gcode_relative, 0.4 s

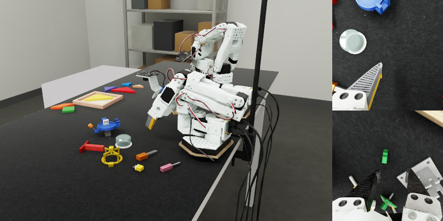R 123 -205 59, -1 2 -100, 90 -43 -2, 30. L 123 110 38, 51 3 -86, 1 -100 -3, 110. Camera -224 738 340, 42 -84 -35, -89 -45 0

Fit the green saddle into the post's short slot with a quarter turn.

T1 G91 G1 X15.0 Y-2.2 Z-5.0 A10.1 B2.2 C37.2 S31.4
